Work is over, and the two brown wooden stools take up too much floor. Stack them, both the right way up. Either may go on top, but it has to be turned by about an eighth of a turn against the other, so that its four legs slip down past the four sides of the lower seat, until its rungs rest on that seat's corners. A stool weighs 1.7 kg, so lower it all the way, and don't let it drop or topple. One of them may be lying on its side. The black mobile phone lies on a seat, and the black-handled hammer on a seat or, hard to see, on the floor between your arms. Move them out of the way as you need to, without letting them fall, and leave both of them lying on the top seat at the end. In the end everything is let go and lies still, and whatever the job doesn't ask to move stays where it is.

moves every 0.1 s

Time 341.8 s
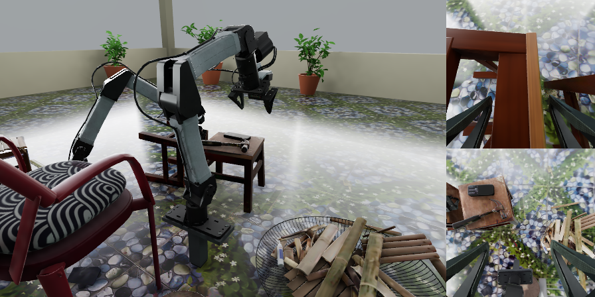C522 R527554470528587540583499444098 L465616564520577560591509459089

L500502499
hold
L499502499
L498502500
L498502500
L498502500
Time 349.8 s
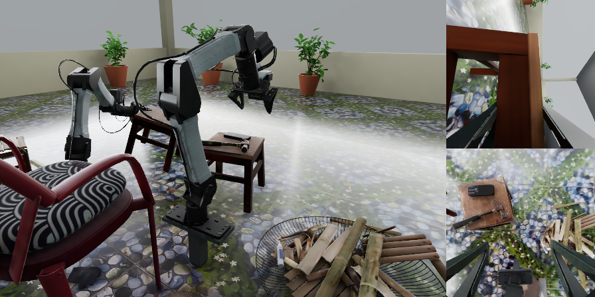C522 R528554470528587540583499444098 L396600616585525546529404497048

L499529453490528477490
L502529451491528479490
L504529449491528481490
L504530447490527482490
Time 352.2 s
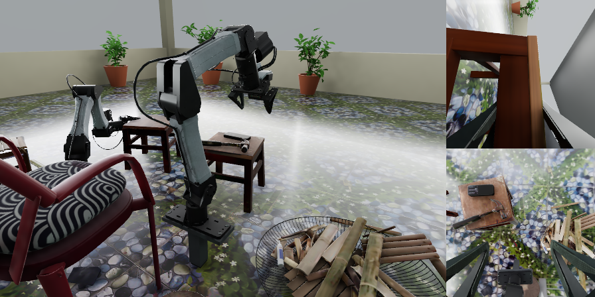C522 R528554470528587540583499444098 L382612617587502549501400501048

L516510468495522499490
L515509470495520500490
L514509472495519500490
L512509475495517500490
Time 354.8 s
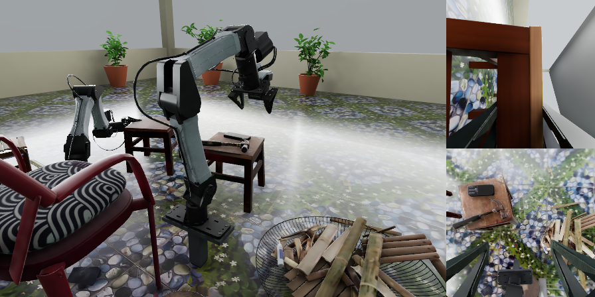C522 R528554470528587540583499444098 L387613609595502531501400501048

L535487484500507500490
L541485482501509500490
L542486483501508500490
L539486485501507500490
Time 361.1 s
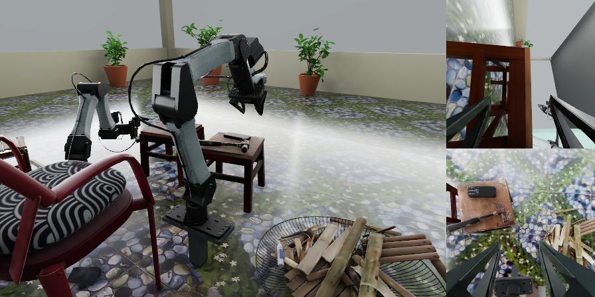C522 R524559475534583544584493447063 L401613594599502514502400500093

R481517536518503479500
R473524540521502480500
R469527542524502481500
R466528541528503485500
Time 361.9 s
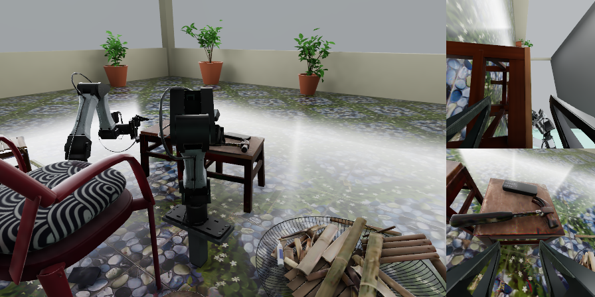C522 R492594492542555572590485459063 L401613594599502514502400500093

R462519524535503504500
R467516519532503506500
R470514515530503508500
R475510511526503508500
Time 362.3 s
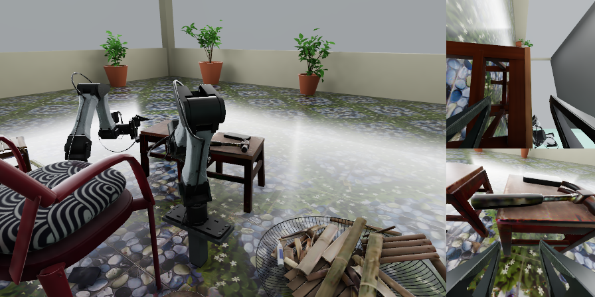C522 R479610494538542582592492462063 L401613594599502514502400500093

R478509509523503508500
R485507505518502506500
R489507502513502505500
R495503500509502503500
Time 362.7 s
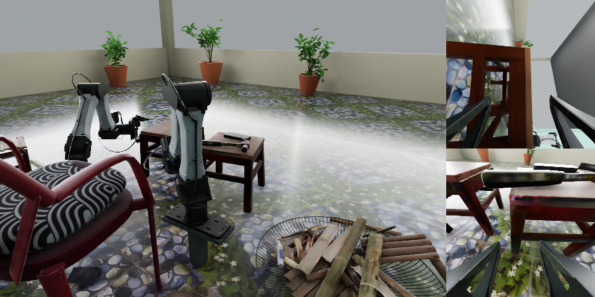C522 R473619494535537586593495464063 L401613594599502514502400500093

R498503499505502502500
R501501498504503501500
R503500498503503501500
R503499497502503501500
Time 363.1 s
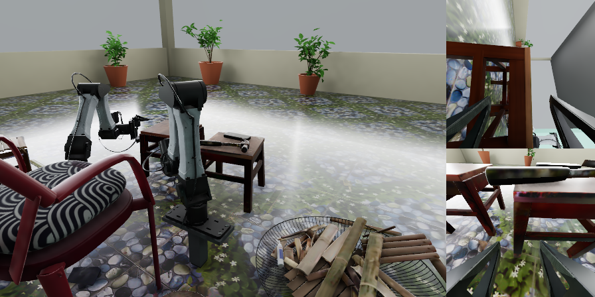C522 R472620495535535587593497464063 L401613594599502514502400500093

R504498497502503501500
R504498497502502500500
R504498497
R503498498
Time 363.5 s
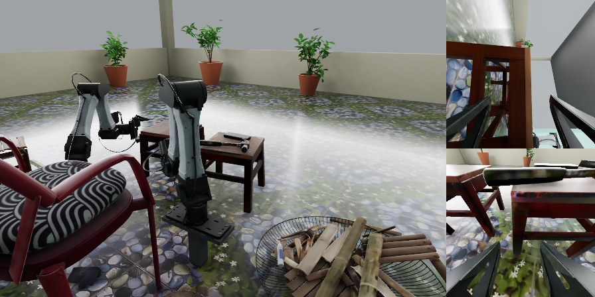C522 R473619494536534587593497463063 L401613594599502514502400500093

R502498499
hold
hold
hold
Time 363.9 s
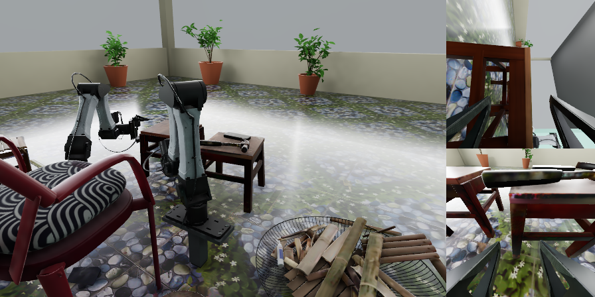C522 R473619494537533587592498462063 L401613594599502514502400500093

hold
hold
R498500506501499501500
R496499512502498501500
R498503521
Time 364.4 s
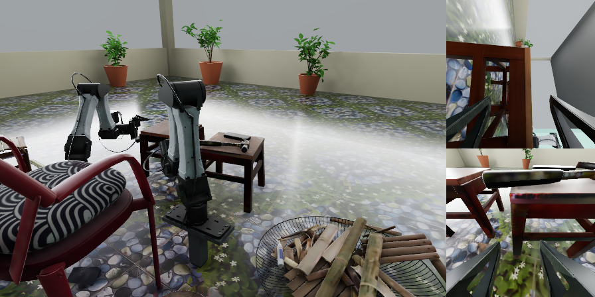C522 R473620495537533587592498462063 L401613594599502514502400500093

R499504529501497501500
R501504532501497501500
R501504530501497501500
R501505527500496500500
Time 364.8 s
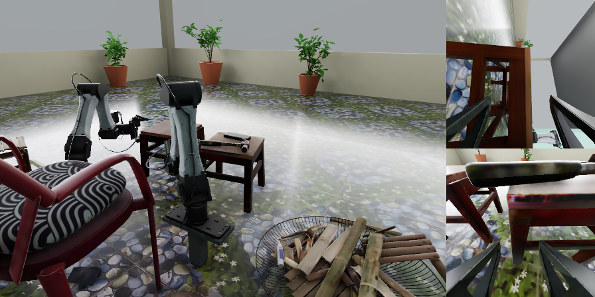C522 R475622502538534586592499460063 L401613594599502514502400500093

R502506526500497500500
R503505523
R504505519500498500500
R501503513
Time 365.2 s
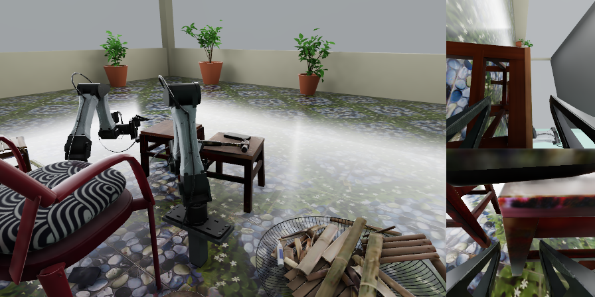C522 R478624507538534586591499460063 L401613594599502514502400500093

R499501509
R497500507
R497501506
R498501506
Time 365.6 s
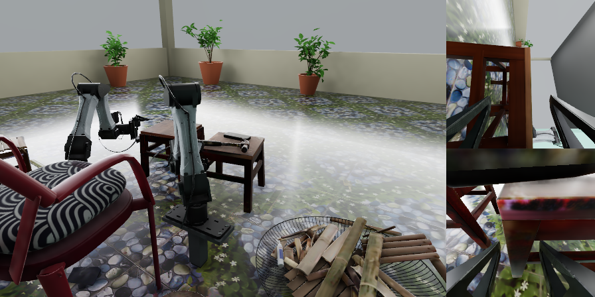C522 R478624508538534586592499460063 L401613594599502514502400500093

R498501506
R498501505
R498500503
hold
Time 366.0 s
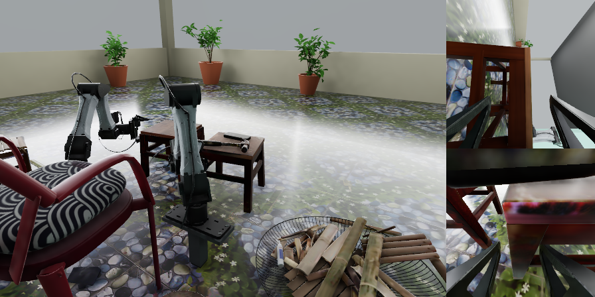C522 R477624509536534587592499462063 L401613594599502514502400500093

hold
hold
hold
R501500500500501500460
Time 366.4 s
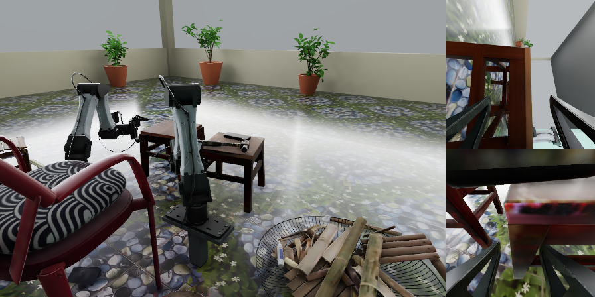C522 R477624510536534587593499462053 L401613594599502514502400500093

R501500500500501500460
R501500500500501500460
R498500501500499500470
R498500501500499500470
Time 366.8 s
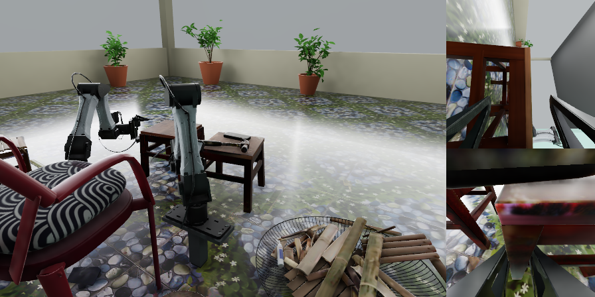C522 R478624509538534586592498460031 L401613594599502514502400500093

R498500501500499500470
R501502499498502499490
R504504498497505499490
R507503499496511498490
R509502501495516498490
R510501503495519497490
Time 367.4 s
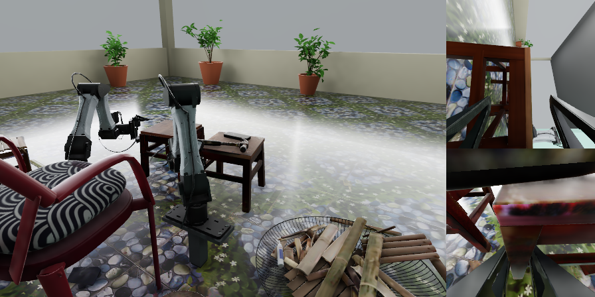C522 R477624512542535584589500455031 L401613594599502514502400500093

R512498502495522496490
R515497502496523494490
R517496501496524493490
R521495501497525492490
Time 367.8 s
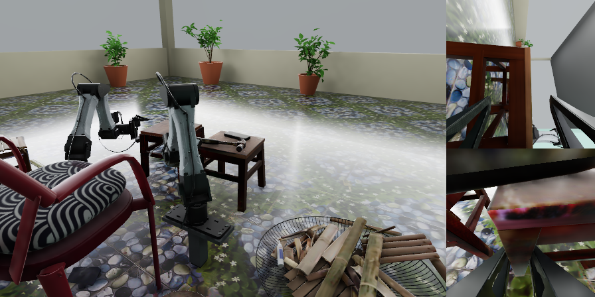C522 R475624517551539577583503444030 L401613594599502514502400500093

R524494501498527490490
R526494499498527489490
R527494497498527489490
R530493494498527488490
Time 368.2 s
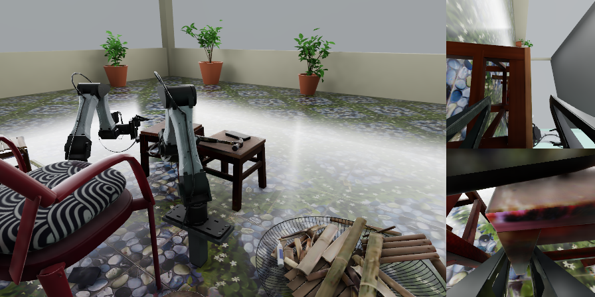C522 R473624524560540569575504433030 L401613594599502514502400500093

R532493492498526488490
R535493489498526488490
R537494487498526487490
R538494486498526487490
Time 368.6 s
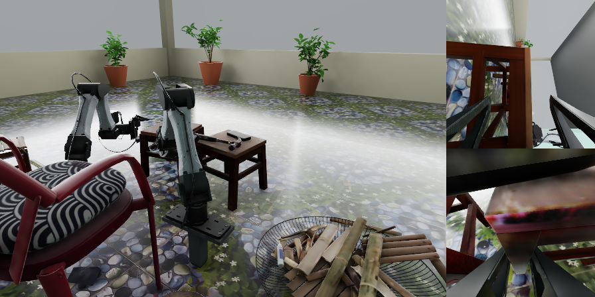C522 R473624529567542562567504426030 L401613594599502514502400500093

R540494486499526487490
R540496485499525487490
R541497484499524487490
R539497484500521487490
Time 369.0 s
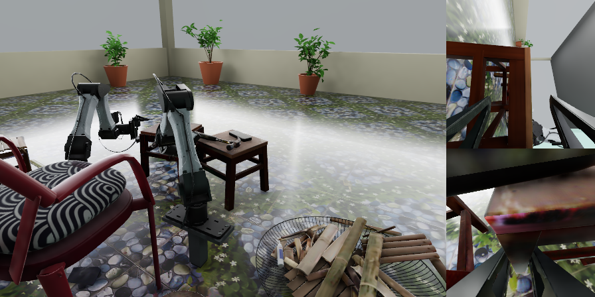C522 R474624533573542554558503419030 L401613594599502514502400500093

R537498484500519487490
R535498481500516488490
R534498480500515488490
R533498479500514488490
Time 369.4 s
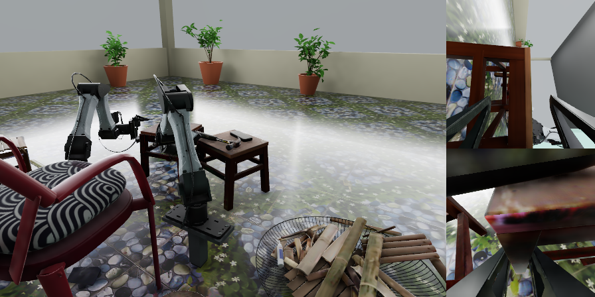C522 R475624534575541552556503417030 L401613594599502514502400500093

R533498479500514488490
R533498479500514488490
R533498479500514488490
R532498479500513488490
R531498479499513488490
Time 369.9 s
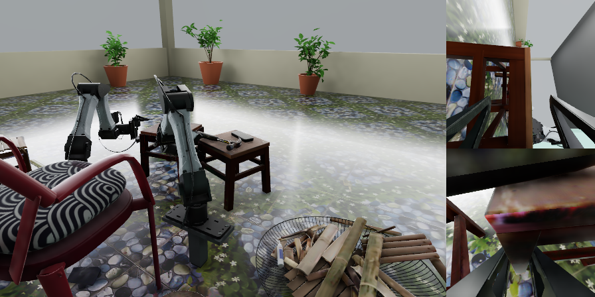C522 R477624533576541550553504416030 L401613594599502514502400500093

R527497479499511488490
R522497481499510489490
R518498482498508489490
R516497483498507490490
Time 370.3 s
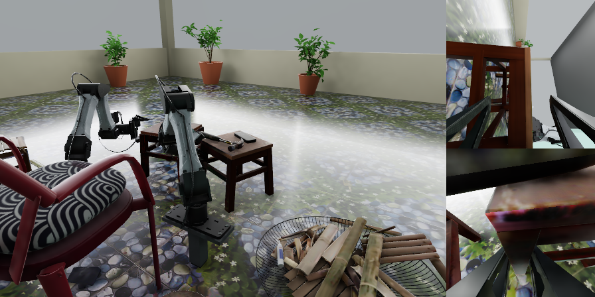C522 R479624533579539547550504413030 L401613594599502514502400500093

R515497483498506490490
R514497484498506490490
R513498485498505491490
R512497486498505491490
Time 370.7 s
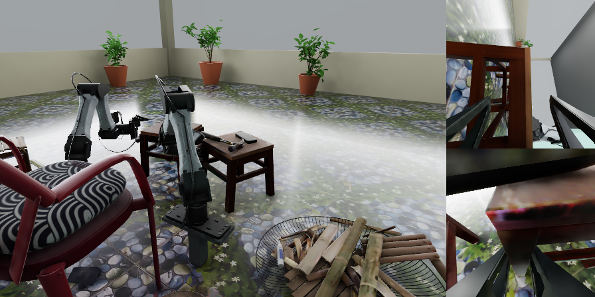C522 R480624532580538546549504413030 L401613594599502514502400500093

R511497486497504491490
R511497486497504491490
R510497487497504491490
R509497488497503492490
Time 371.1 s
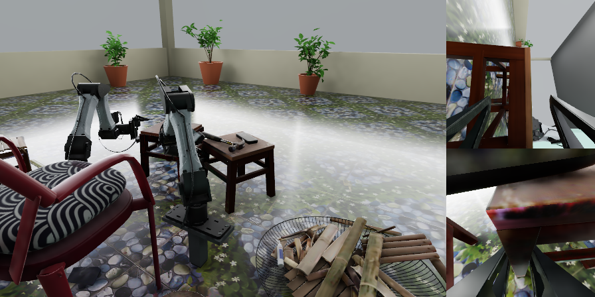C522 R481624531581538545548504412030 L401613594599502514502400500093

R508497489497503492490
R508497489497503492490
R507497490497502492490
R507497490497502493490
R507497490497502493490
R507497490497502493490
R507497490497502492490
R507497490497502493490
R507497490497502493490
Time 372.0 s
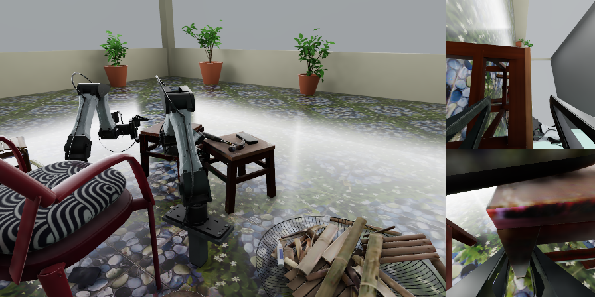C522 R481624531581537545547504412030 L401613594599502514502400500093

R507497490496502493490
R506497490496502493490
R506497490496502493490
R506497490496502493490
R506497490496502493540
R506497490496502493540
R505497492496501493540
